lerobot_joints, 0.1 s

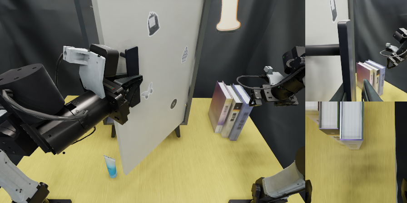R joints -13 77 98 -85 -6 -11, 272 -442 301, 45 1 -89, 0 -100 -1, 98. L joints -104 80 95 -2 -65 12, 63 37 530, 78 -62 10, -63 -78 0, 16. Camera -248 1 713, 79 -1 -62, 0 -100 1
{"right_j1.pos": -12.7, "right_j2.pos": 77.2, "right_j3.pos": 97.6, "right_j4.pos": -84.5, "right_j5.pos": -6.1, "right_j6.pos": -11.3, "right_grip.pos": 100, "left_j1.pos": -104.4, "left_j2.pos": 80.0, "left_j3.pos": 94.8, "left_j4.pos": -2.1, "left_j5.pos": -65.2, "left_j6.pos": 11.7, "left_grip.pos": 16}

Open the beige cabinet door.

{"right_j1.pos": -12.7, "right_j2.pos": 77.2, "right_j3.pos": 97.6, "right_j4.pos": -84.5, "right_j5.pos": -6.1, "right_j6.pos": -11.3, "right_grip.pos": 100, "left_j1.pos": -104.2, "left_j2.pos": 79.7, "left_j3.pos": 94.5, "left_j4.pos": -3.1, "left_j5.pos": -66.5, "left_j6.pos": 11.2, "left_grip.pos": 15}
